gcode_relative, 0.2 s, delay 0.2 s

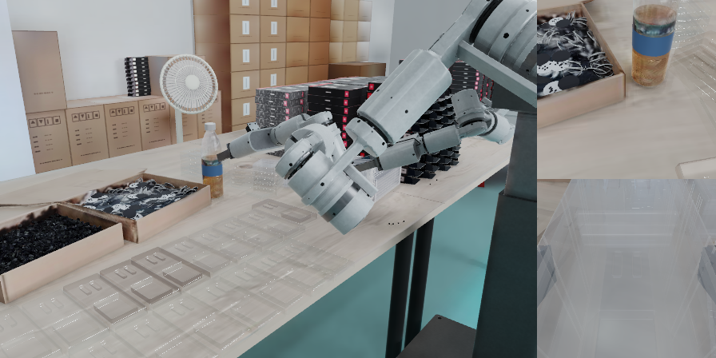R 441 61 128, 86 30 -40, 33 -94 0, 74. L 631 316 183, 90 -16 -41, -17 -98 0, 94. Camera -178 1105 478, 63 -71 -31, -75 -67 0

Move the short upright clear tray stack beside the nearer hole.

T1 G91 G1 X-0.1 Y-0.1 Z11.5 A0.0 B0.0 C0.0 S56.8
T2 G91 G1 X0.0 Y0.0 Z0.0 A0.0 B0.0 C0.0 S94.0
